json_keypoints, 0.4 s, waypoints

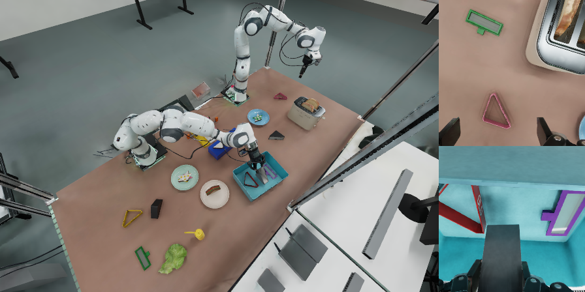R 688 -10 121, 69 -12 -71, 16 99 -1, 45. L 387 837 316, 3 -1 -100, 28 -96 2, 84. Camera 871 -572 1204, -40 38 -83, 68 73 0
{"right": {"points": [605.0, 4.7, 206.5, 682.8, -41.7, 121.3, 693.2, 22.7, 120.7]}, "left": {"points": [383.7, 838.7, 436.1, 401.9, 787.2, 317.3, 372.8, 887.0, 315.1]}}

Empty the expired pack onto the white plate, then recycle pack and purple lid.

{"right": {"points": [619.1, 5.5, 160.1, 700.2, -20.3, 74.6, 705.1, 5.0, 75.4]}, "left": {"points": [386.4, 845.3, 441.6, 399.7, 794.9, 321.7, 372.6, 895.2, 321.6]}}
